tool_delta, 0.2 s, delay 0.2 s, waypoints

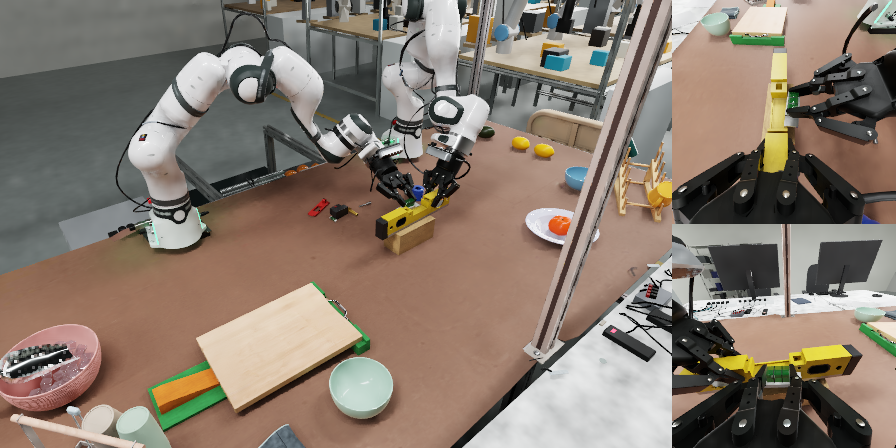R 220 722 1232, 49 45 -75, -84 2 -54, 38. L 297 739 1255, -44 82 -36, -62 1 78, 33. Camera 857, -1 55 84, 100 1 0

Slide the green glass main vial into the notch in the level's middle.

R494481502500499499462 L500501500499501500467
